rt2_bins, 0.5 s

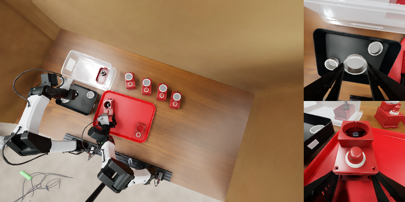R 260 163 21, 77 29 -57, 36 -93 0, 67. L 318 420 103, 13 4 -99, 14 -99 -3, 52. Camera 365 -132 944, 10 4 -99, 34 -94 0

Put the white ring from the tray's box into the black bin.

0 128 128 128 128 128 128 185 125 180 110 129 119 111 130
